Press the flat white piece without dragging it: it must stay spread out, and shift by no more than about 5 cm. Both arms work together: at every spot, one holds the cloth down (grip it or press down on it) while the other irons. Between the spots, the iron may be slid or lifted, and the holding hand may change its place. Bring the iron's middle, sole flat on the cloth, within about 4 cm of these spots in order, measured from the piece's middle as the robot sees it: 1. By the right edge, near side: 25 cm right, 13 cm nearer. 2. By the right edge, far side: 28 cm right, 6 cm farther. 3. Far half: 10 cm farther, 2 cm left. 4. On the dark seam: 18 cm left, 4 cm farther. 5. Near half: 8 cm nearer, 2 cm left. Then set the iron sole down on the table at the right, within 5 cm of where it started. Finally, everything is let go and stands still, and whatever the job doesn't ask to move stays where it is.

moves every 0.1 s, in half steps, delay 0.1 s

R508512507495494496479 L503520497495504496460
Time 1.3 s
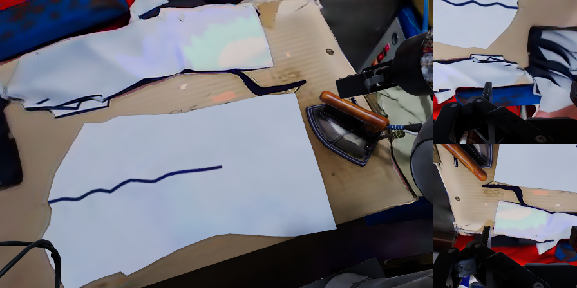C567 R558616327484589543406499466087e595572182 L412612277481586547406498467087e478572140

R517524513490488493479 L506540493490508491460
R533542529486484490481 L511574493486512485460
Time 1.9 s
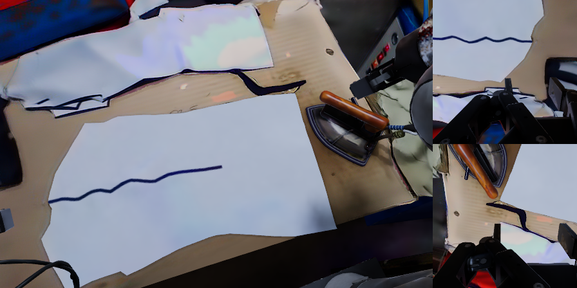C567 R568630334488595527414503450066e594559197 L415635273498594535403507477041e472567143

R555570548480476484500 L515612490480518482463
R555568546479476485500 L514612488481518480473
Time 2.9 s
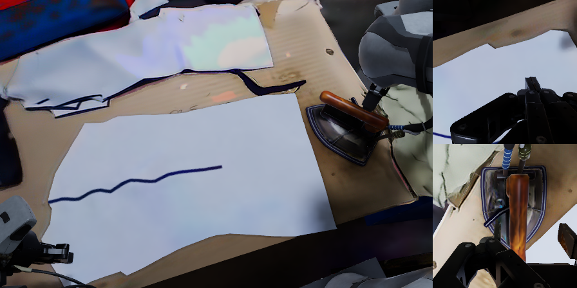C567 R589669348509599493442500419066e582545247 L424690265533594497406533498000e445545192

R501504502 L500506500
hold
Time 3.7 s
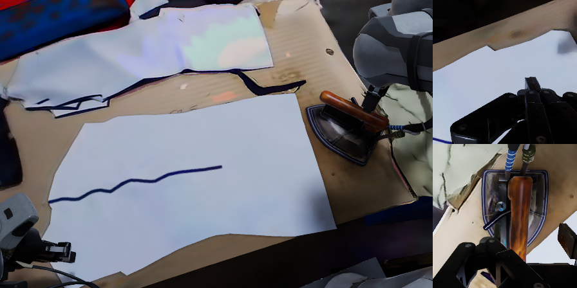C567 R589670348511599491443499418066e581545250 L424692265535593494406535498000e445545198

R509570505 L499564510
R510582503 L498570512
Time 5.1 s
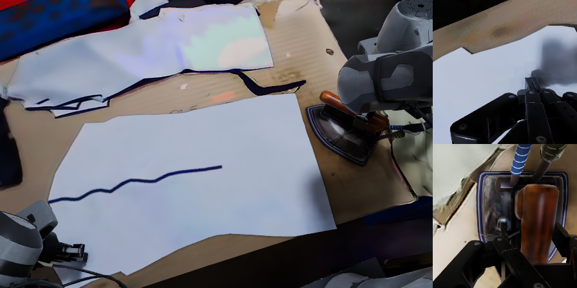C567 R592693348511599492444499417048e575549267 L424711266535593494406535498000e448550228

R500500500500500500460 L499506502
R502500501500500500467 L499506502
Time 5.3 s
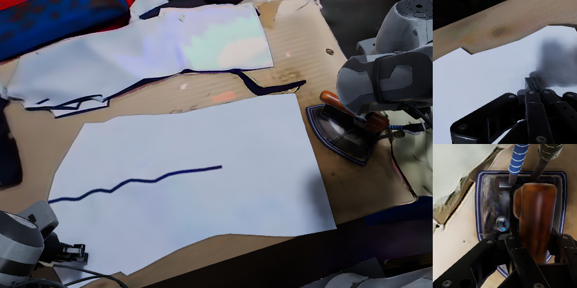C567 R592693348511599492444499417032e575549267 L424711267535593494406535498000e448551229

R502478501500500500469 L500506500
R500458500500500500469 L500506500
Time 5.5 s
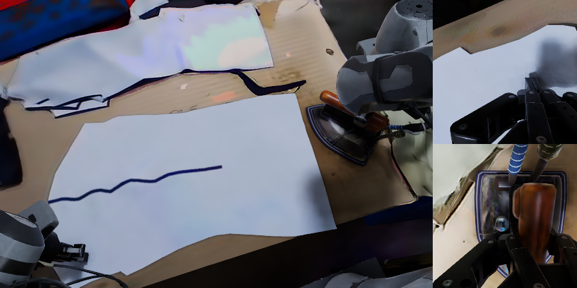C567 R592693348511599491444499417031e575548266 L424712267535593494406535498000e448551229

R474438474500498500469 L500506500
R448430451 L500508500
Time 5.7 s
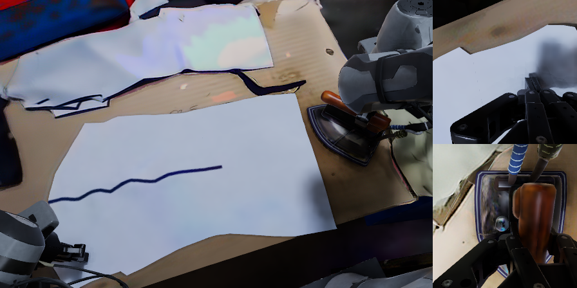C567 R591690346511599491444499417031e576548263 L424712267535593494406535498000e448551229

R421456422502496501490 L500508500
R417482415 L500510500
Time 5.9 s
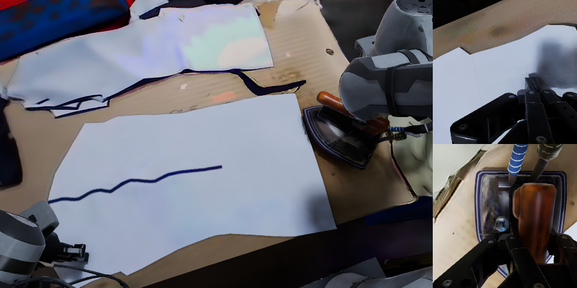C567 R585685340511599491445499417031e580545253 L424712267536593495407535498000e448551230

R418494419502496499490 L500510500
R417490421 L500510500
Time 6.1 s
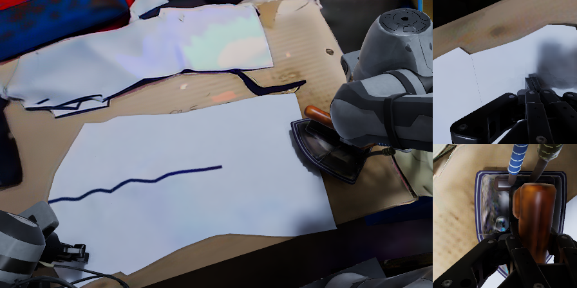C567 R576685330511599491446498416031e582545245 L424713267536593495407536498000e448551230

R417484421502496501490 L500512500
R417486415500494500490 L500512500
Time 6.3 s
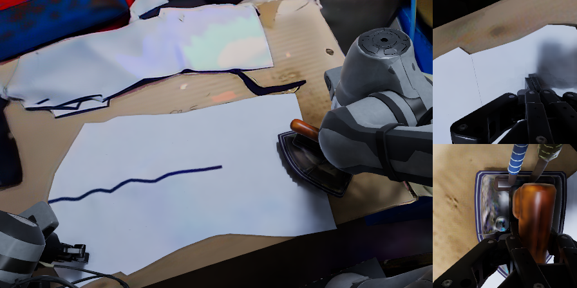C567 R567685322511599492448499415031e584545238 L424713267536593495407536498000e448551230

R425498423 L500512500
R430508433502498501490 L500512500
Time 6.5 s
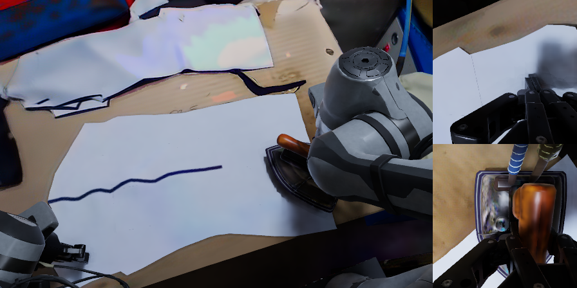C567 R559685313512599492450499413031e586545232 L424713267536593495407536499000e448552230

R458522465502496501490 L500512500
R479530485 L500512500
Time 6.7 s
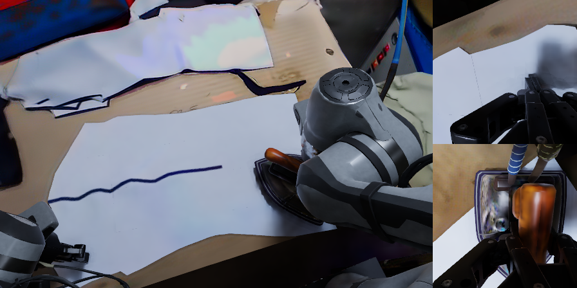C567 R553687306512599492452499413031e586545231 L424713267536593495407536498000e448552231

R495524503 L500512500
R497516503500500500490 L500512500
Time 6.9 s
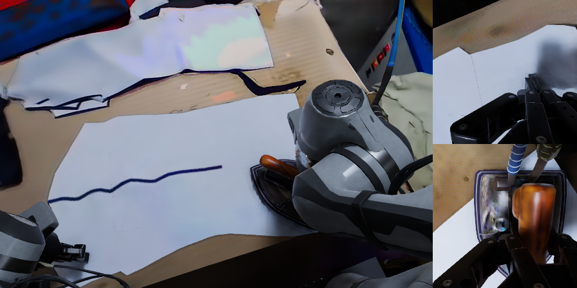C567 R552691305512599493452499412031e585545233 L424713267536593495407536498000e448552231

R497506503 L500512500
R498510501 L500512500
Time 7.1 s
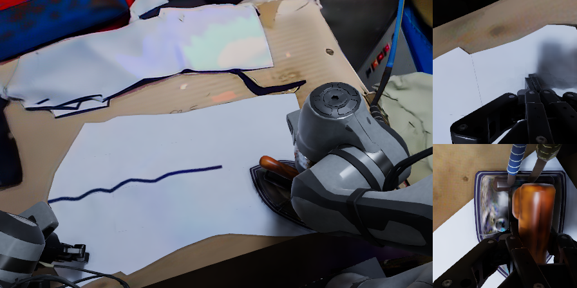C567 R552692305512599493452499412031e583545235 L424713267536593495407536498000e448552231

R498510501 L500512500
R498508501 L501512498
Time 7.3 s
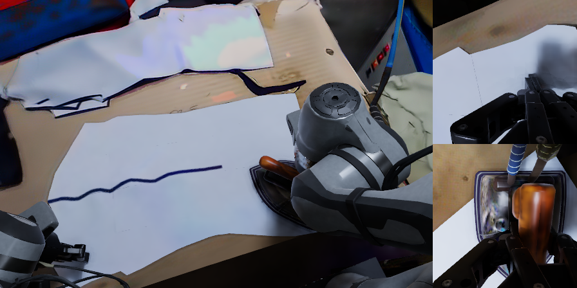C567 R552692306512599493452499412031e583545236 L424713267536593495407536498000e448552231

R498506501 L501512498
R498506501 L501512498
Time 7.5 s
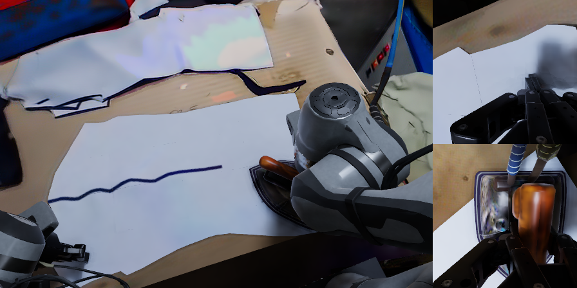C567 R552693306512599493452499412031e583545236 L424713267536593495407536498000e448552231

R498506501 L501512498
R498506501 L501512498
R498506501 L501512498
R496506501 L501512498
R496506501 L501512498
R496506499 L501512498
R496506499 L501512498
R496506499 L501512498
R496506499 L501512498
R496486501 L501510498
R498468501 L501510498
R491448529500496500490 L501508498
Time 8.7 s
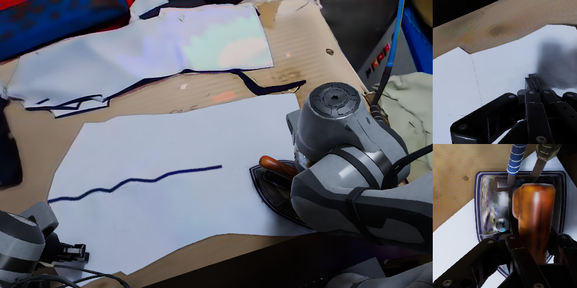C567 R552692306512599493452499412031e583545235 L424713267536593495407536498000e448552231

R485434556500494500490 L501508498
R478456596500492500490 L501508498
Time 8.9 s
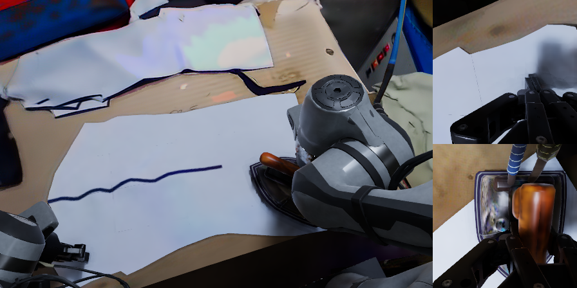C567 R552687309512599493454499411031e585545233 L424713267536593495407536499000e448552231

R476482610500490500490 L501508498
R476498616500488500490 L501508498
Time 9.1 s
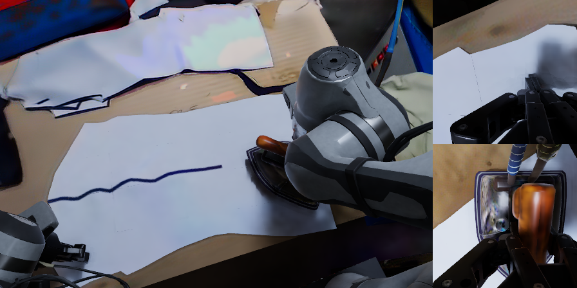C567 R550684318512599493457499410031e582545239 L424713267536593495407536499000e448552231

R474490615502488501490 L501508498
R475482613501488502490 L501508498
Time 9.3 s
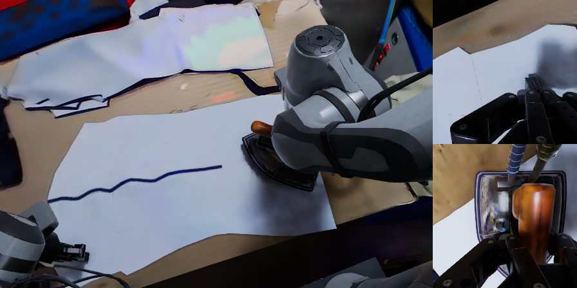C567 R548685330513599494461499408031e575545249 L424713267536593495407536499000e448552231

R477484612499488502490 L501508498
R481504592498488499490 L501508498
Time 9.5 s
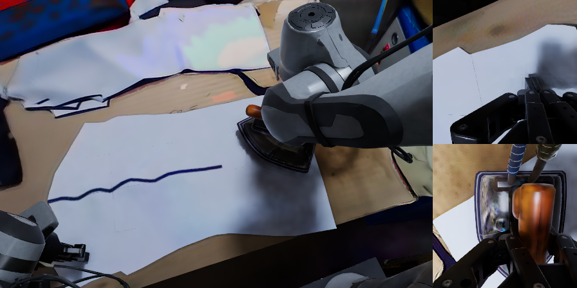C567 R546685341513599495464499407031e570546257 L424713267536593495407536499000e448552231

R482516574500488500490 L501508498
R489520538502488501490 L501508498
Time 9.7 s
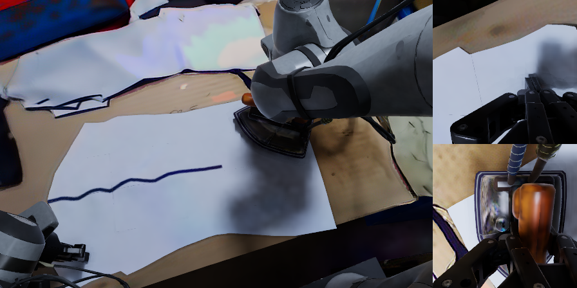C567 R544687350513599494468499405031e565549265 L424713267536593495407536499000e448552231

R494514521501488502490 L501508498
R497502510502490501490 L501508498
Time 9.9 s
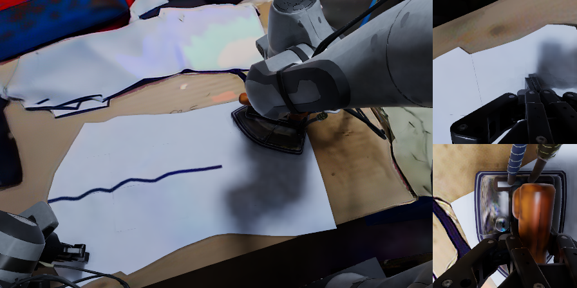C567 R543691352514599495472499404031e562550269 L424713267536593495407536499000e448552231

R498500508502494501490 L501508498
R496506507 L501508498
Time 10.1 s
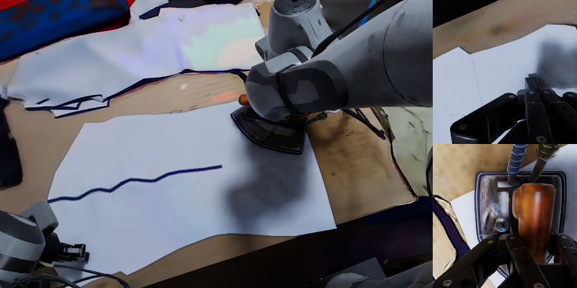C567 R543692353513599495474499404031e562551269 L424713267536593495407536499000e448552231

R496510507 L501508498
R496508507 L501508498
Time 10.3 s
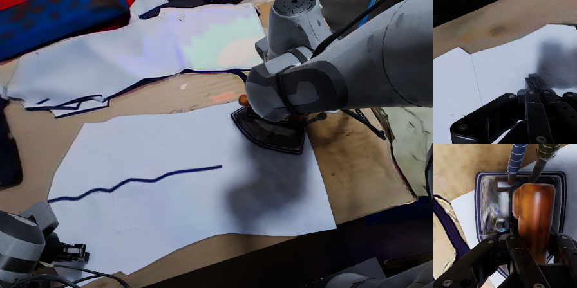C567 R543692353513599495474499404031e562551270 L424713267536593495407536499000e448552231

R496508507 L501508498
R496506507 L499508498
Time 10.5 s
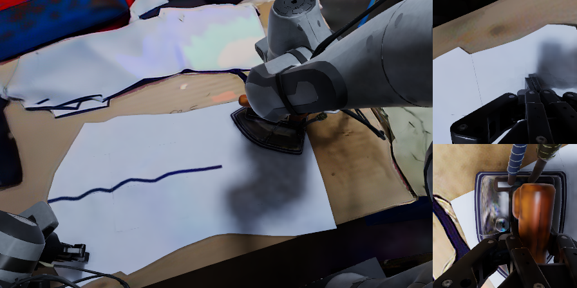C567 R543693353514599495474499403031e562551270 L424713267536593495407536499000e448552231

R496506507 L501508498
R496506507 L501508498
R496506507 L499508498
R496486507 L499508498
R494468507 L499508498
R465446500502496501490 L501508498
R435428493502494501490 L501508498
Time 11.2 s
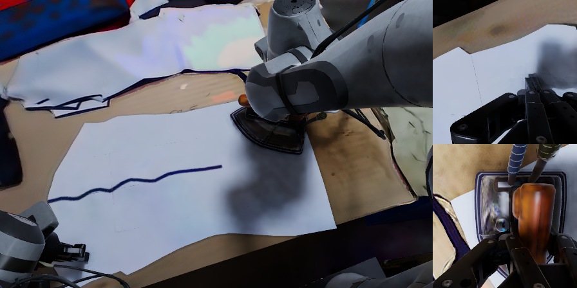C567 R543691353514599495475499403031e562550269 L424713267536593495407536499000e448552231

R400444487502492501490 L499508498
R389474481502492501490 L499508498
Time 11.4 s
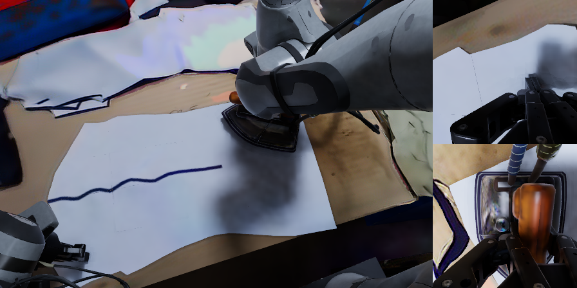C567 R535685351513599496477499403031e562549266 L424713267536593495407536499000e448552231

R387496481500492500490 L499508498
R386490483500492500490 L499508498
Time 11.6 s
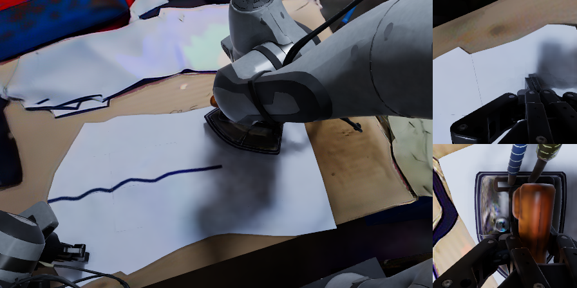C567 R523685348514599496480499402031e560550265 L424713267536593495407536499000e448552231

R384478484502492501490 L499508498
R385478480502492501490 L499508498
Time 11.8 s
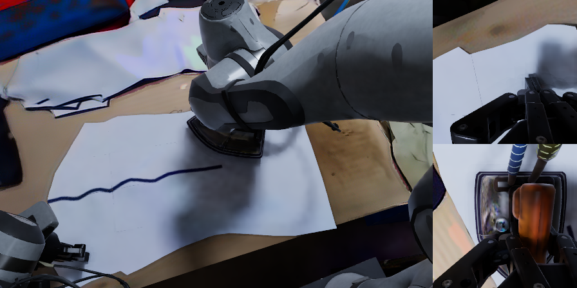C567 R511686346514599497483499401031e555551267 L424713267536593495407536499000e448552231

R385484478499492502490 L499508498
R387486479499490502490 L499508498
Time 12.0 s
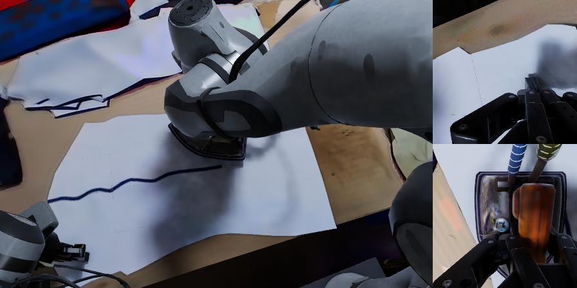C567 R500685344514599498486500401031e552553267 L424713267536593495407536499000e448552231

R384482482500490500490 L499508498
R383480478500492500490 L499508498
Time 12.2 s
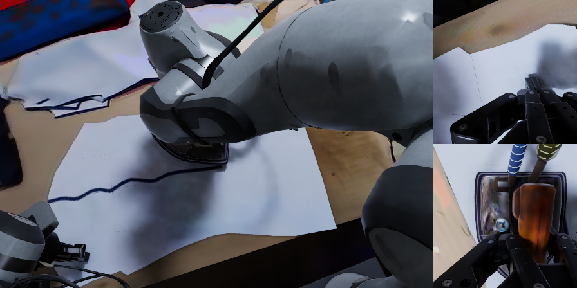C567 R488686341513599498489499401031e547555269 L424713267536593495407536499000e448552231

R401496481500492500490 L499508498
R420510487500492500490 L499508498
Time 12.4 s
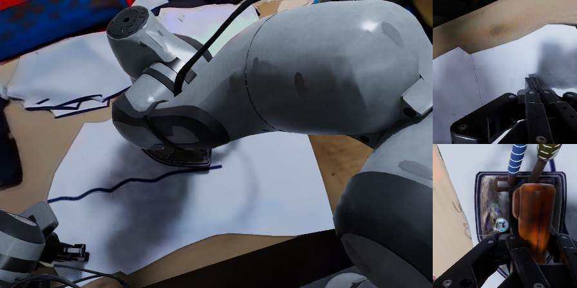C567 R477686339514599498492499400031e542557270 L424713267536593495407536499000e448552231

R458520494500494500490 L499508498
R477516499502494501490 L499508498
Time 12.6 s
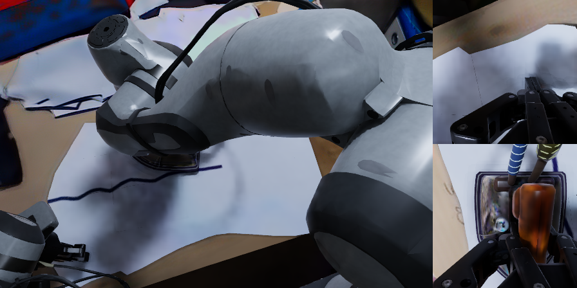C567 R471689338514599498495499400031e539560272 L424713267536593495407536499000e448552231

R490504499 L499508498
R492498498 L499508498
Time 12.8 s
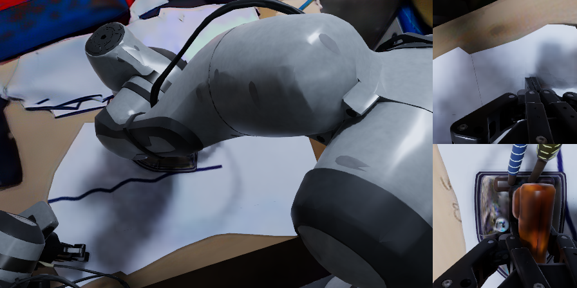C567 R470692338515599499496499400031e537562273 L424713267536593495407536499000e448552231

R492504498 L499508498
R492510498 L499508498
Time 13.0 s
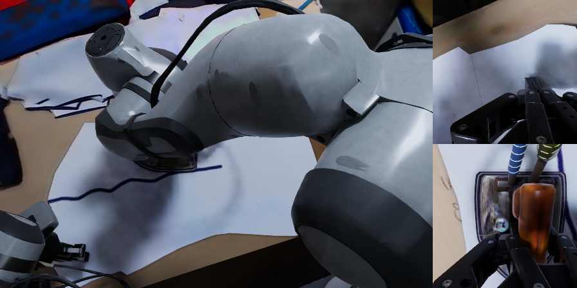C567 R470692338514599499496499400031e537562273 L424713267536593495407536499000e448552231

R490510497 L499508498
R490508497 L499508498
R492508498 L499508498
R492508498 L499508498
R492508498 L499508498
R490508497 L499508498
R490508497 L499508498
R492508498 L499508498
R492508498 L499508498
R492508498 L499508498
R490508497 L499508498
R492508498 L499508498
R492508498 L499508498
R490488497499496502490 L499508498
R490468497 L499508498
R464448475499494502490 L499508498
R440430451499492502490 L499508498
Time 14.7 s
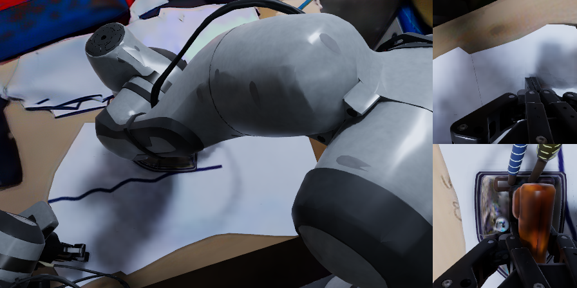C567 R469691337514599499498499400031e537561273 L424713267536593495407536499000e448552231

R410444425500490500490 L499508498
R404474417500490500490 L499508498
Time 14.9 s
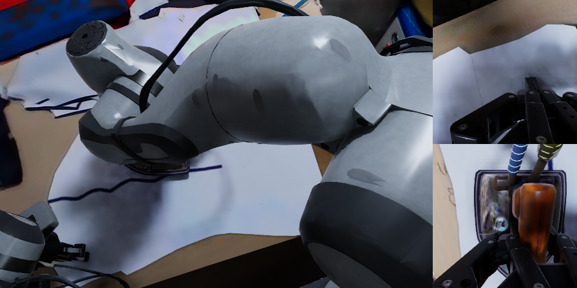C567 R462685332514599499501499400031e537561270 L424713267536593495407536499000e448552231

R403494421500490500490 L499508498
R399490426501490502490 L499508498
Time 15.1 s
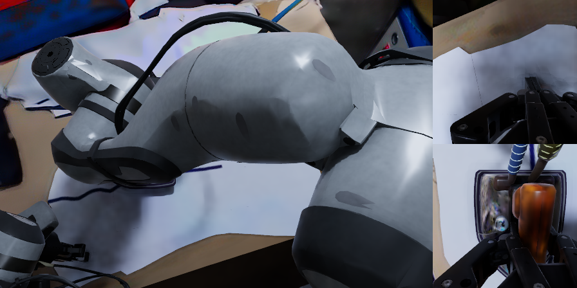C567 R453685323515599500504499400031e534562269 L424713267536593495407536499000e448552231

R409488433501490502490 L499508498
R419498434499488502490 L499508496
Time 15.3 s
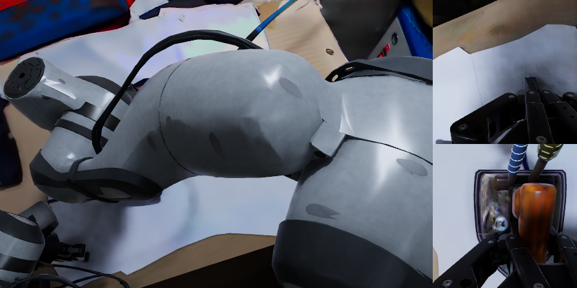C567 R445686317515599501508500400031e529564268 L424713267536593495407536499000e448552231

R450518458498490501490 L499508496
R467524478499492504490 L499508496
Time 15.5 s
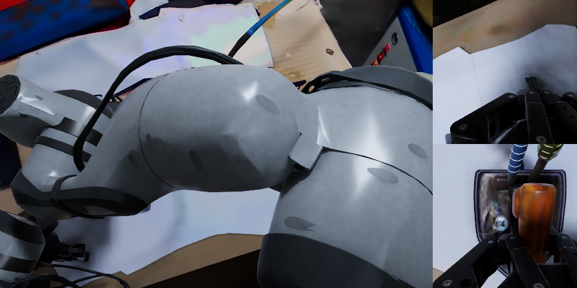C567 R439688311516599501512499401031e526566267 L424713267536593495407536499000e448552231

R478510489501492504490 L499508496
R479502485501492504490 L499508496
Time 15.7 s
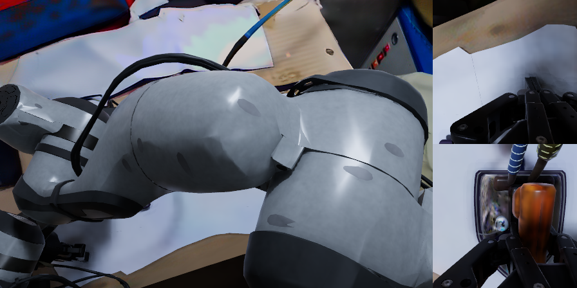C567 R438692311515599502514499401031e525568268 L424713267536593495407536499000e448552231

R480506482 L499508496
R482512482 L499508496
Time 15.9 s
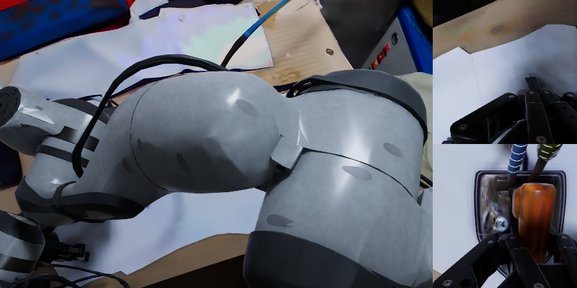C567 R438692312515599503516500401031e524568268 L424713267536593495407536499000e448552231

R481510480 L499508496
R481508480 L499508496
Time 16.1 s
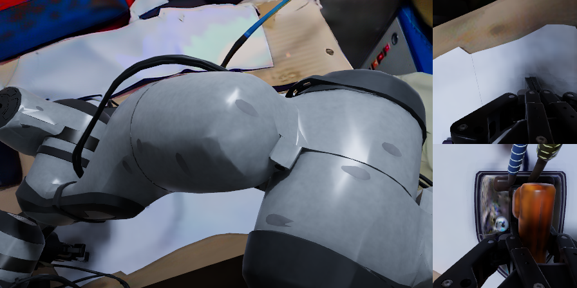C567 R438692312515599503516500401031e524568268 L424713267536593495407536499000e448552231

R481508480 L499508496
R481508480 L499508496
R479508479 L499508496
R479508479 L499508496
R481488480 L499508496
R481470480 L499508496
R511450470497502503490 L499508496
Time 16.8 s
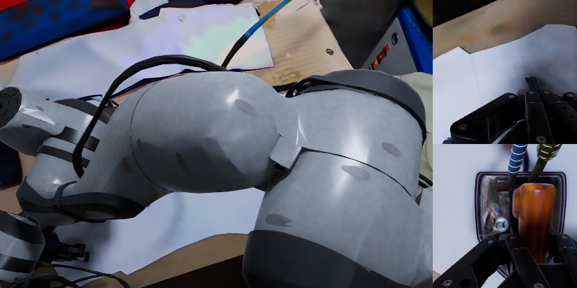C567 R438692312516599503516500401031e525568268 L424713267536593495407536499000e448552231

R541432462497506503490 L499508496
R578446456497508503490 L499508496
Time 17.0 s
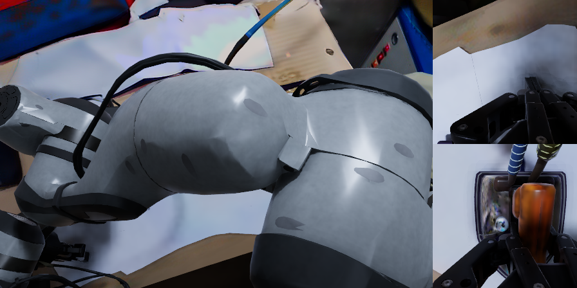C567 R441689310516599502515500401031e527565267 L424713267536593495407536499000e448552231

R593472455499508504490 L499508496
R597494454499510504490 L499508496
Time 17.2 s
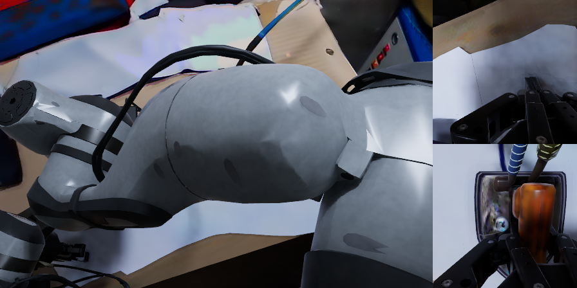C567 R451684307516599501511499401031e535559263 L424713267536593495407536499000e448552231

R594490457501510504490 L499508496
R592478458501510504490 L499508496
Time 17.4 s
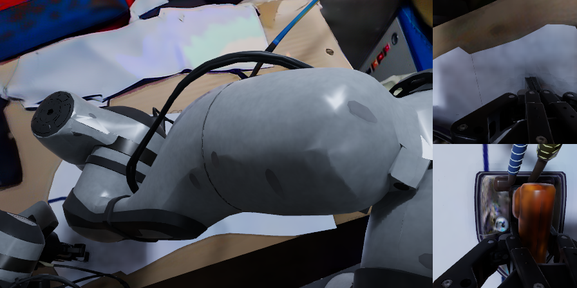C567 R463686303516599500507499400031e542554260 L424713267536593495407536499000e448552231

R591478460501512504490 L499508496
R577500465499512504490 L499508496
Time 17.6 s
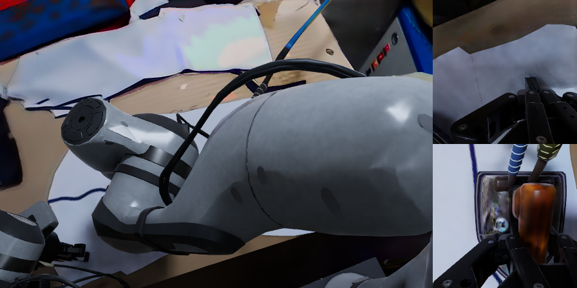C567 R473685300515599500503499400031e549550255 L424713267536593495407536499000e448552231

R558516473501510504490 L499508496
R521522485501510504490 L499508496
